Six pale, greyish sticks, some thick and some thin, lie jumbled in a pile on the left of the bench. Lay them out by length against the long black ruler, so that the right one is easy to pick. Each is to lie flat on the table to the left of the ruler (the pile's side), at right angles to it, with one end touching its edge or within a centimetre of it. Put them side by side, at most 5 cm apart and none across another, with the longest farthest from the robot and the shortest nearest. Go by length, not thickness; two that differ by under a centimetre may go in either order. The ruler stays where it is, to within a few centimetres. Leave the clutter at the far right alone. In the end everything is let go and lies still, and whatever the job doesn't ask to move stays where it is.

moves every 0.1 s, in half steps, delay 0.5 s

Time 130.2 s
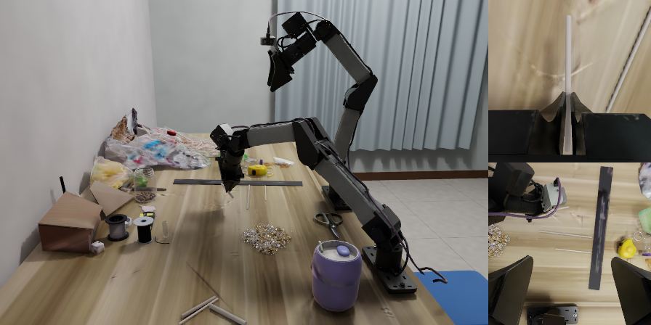C518 R522542603421562500494493600087 L489632591482575564597501526006

L516498503502510494495
L516496503502508494495
L516498503502508494495
L516498503502508494495
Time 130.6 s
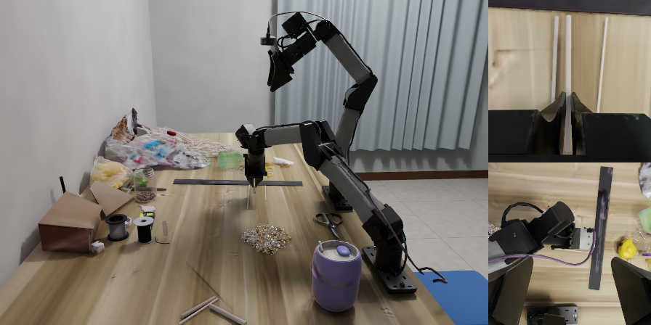C518 R522542603421562500494493600087 L510635610498574568600501501006

L516500503502506494495
L512500501500504496495
L508500501
L506502500
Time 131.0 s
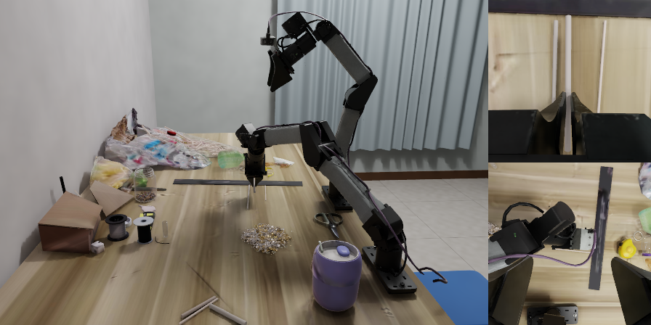C518 R522542603421562500494493600087 L510635611499573568600502500006

L502500500
hold
hold
hold
